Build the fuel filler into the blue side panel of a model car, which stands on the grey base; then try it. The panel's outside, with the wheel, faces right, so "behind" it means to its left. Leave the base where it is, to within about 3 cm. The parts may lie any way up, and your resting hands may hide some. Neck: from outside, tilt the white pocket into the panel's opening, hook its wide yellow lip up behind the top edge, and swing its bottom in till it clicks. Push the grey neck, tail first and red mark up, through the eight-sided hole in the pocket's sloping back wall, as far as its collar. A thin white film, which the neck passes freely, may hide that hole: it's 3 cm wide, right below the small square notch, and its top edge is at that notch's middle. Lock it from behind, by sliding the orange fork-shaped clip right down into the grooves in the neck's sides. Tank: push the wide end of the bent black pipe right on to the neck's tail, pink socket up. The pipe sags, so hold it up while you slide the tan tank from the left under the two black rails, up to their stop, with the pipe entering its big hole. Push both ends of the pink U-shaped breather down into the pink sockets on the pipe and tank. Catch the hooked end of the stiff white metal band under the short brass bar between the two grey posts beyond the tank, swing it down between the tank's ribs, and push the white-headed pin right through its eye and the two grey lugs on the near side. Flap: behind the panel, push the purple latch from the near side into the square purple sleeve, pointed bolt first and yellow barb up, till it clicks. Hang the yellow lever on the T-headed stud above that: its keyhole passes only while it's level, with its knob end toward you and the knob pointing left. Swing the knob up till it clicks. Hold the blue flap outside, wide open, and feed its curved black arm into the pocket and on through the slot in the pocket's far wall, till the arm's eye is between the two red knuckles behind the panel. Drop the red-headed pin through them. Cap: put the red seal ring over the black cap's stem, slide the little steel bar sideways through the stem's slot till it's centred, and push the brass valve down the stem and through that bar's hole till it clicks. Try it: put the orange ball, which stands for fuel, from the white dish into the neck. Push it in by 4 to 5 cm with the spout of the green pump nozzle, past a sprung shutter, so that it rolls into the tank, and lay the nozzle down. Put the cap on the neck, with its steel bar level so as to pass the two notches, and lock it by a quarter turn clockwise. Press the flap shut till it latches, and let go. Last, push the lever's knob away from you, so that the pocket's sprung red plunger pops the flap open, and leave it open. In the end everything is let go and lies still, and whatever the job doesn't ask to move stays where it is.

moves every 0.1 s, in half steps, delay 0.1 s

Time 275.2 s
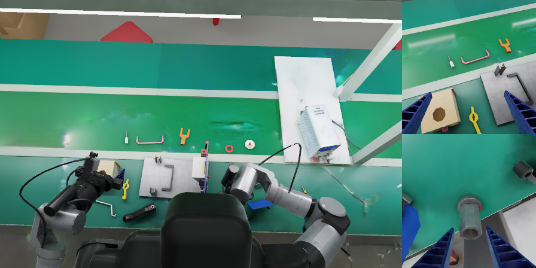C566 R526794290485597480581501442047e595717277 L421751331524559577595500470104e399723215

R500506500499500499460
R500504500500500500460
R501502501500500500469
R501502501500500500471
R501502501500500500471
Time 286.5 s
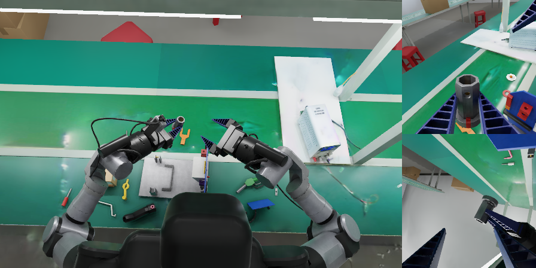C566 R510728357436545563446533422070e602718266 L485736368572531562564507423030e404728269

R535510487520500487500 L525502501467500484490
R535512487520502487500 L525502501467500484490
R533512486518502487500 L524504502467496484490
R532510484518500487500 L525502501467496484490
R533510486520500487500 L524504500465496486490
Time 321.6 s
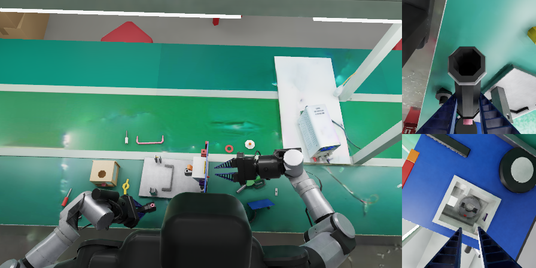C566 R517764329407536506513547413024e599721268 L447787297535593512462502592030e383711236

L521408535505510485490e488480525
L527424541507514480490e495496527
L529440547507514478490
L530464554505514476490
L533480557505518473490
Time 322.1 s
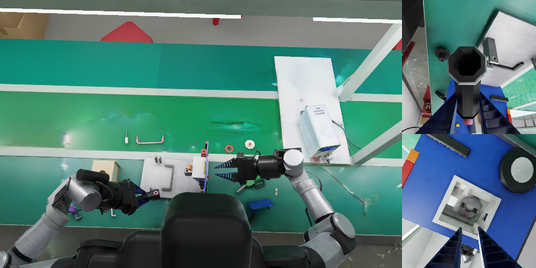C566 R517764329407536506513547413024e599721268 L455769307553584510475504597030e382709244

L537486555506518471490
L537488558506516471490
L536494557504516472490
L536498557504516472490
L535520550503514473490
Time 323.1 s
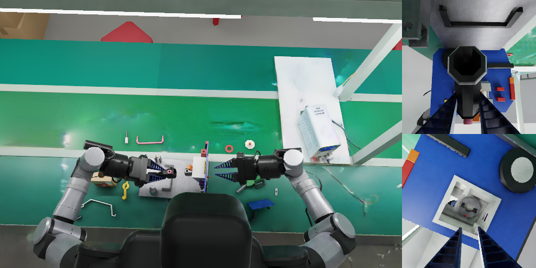C566 R517764329407536506513547413024e599721268 L470776328584554497503501600030e400726267

L509538516499504493490
L505518509
L513508505500500497490
L520506504
L521508505500502497490
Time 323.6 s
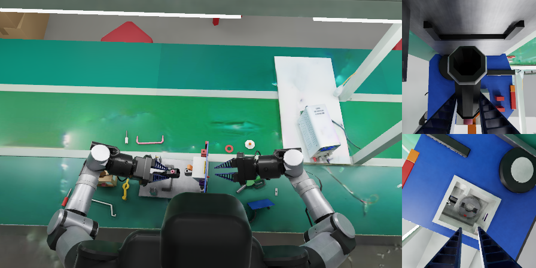C566 R517764329407536506513547413024e599721268 L474782330586551495505501600030e406728273

L515506505
L511504503
L508504503501502499490
L510504505
L510502502
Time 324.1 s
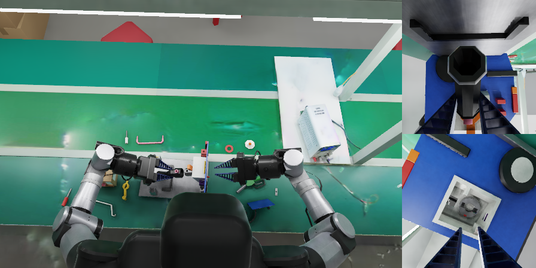C566 R517764329407536506513547413024e599721268 L477783331587549494507500600030e409729275

L510502502
L508502503500500497490
L504502502
hold
hold
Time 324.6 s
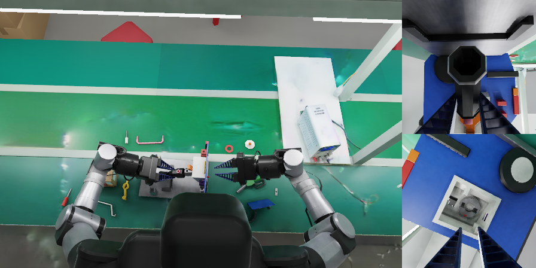C566 R517764329407536506513547413024e599721268 L478784331587549494507500600030e410729276

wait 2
L504496502499498501490
L508494503497498500490
L507498502497498500490
L507498499
L509498498
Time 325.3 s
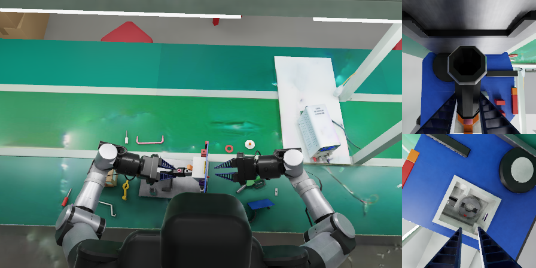C566 R517764329407536506513547413024e599721268 L479783332587548494505502600030e411730275

L509500498
L507500499
L509498498
L510498499
L510498499
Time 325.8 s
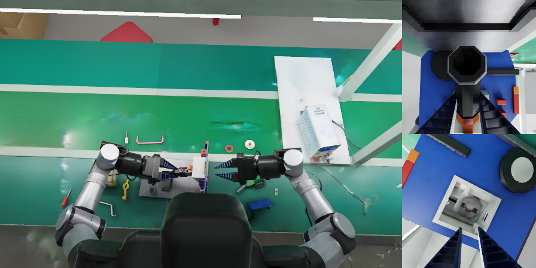C566 R517764329407536506513547413024e599721268 L481782331587548494505502600030e411730275

L507500499
L507498499
L509498498
L510498499
L509500498
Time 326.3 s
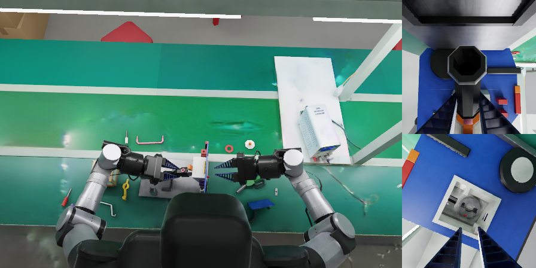C566 R517764329407536506513547413024e599721268 L483781331587548494505502600030e411730275

L508498500
L510498499
L510498499
L507498499
L507500499
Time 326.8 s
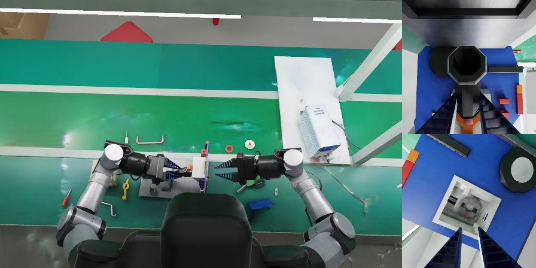C566 R517764329407536506513547413024e599721268 L485780331587548494505502600030e411731274

L507498499
L507498499
L507500499
L507498499
L510498499
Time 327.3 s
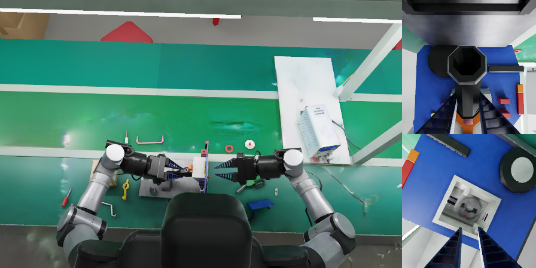C566 R517764329407536506513547413024e599721268 L486780331587549494505502600030e411731274

L500500500
hold
hold
hold
hold
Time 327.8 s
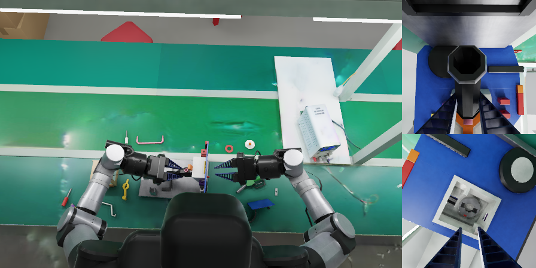C566 R517764329407536506513547413024e599721268 L486780331587549494505502600030e411731274

L503500500500500500514
L503500500500500500513
L500500500500500500511
hold
hold
hold
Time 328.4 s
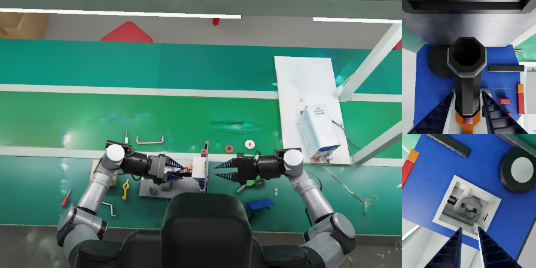C566 R517764329407536506513547413024e599721268 L486780331587548494505502600042e410730273

hold
L477488502
L456476502
L445476502500490503540
L445480496497482503540
L440486490496472504540
L438488492497466506529
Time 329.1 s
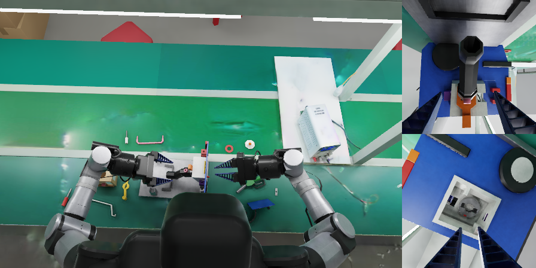C566 R517764329407536506513547413024e599721268 L473775331586551505492504600087e402728265

L438490486497464506516
L438488486497464506506
L438488486497466506500
L437488487497464506500
L437490487495464507500
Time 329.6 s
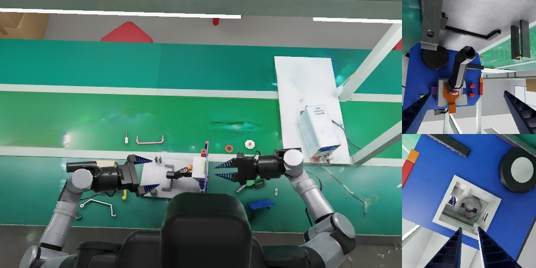C566 R517764329407536506513547413024e599721268 L456772329577555531459506591103e392724243

L438492486495464507500
L437496487497464506500
L435500486497464506500
L437502487495464507500
L440504487497466506500
